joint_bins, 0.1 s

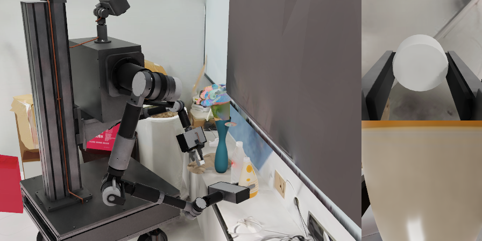R joints 73 -97 -66 -82 118 37 43, 438 -408 87, 99 14 -10, -16 97 -18, 61. L joints -98 -115 141 -83 -4 82 20, 413 -125 90, 9 -48 -87, -96 -28 5, 31. Camera -706 -1507 952, 55 76 -34, 81 -59 0

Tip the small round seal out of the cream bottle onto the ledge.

128 128 128 128 128 128 128 63 126 128 131 139 122 108 130 0
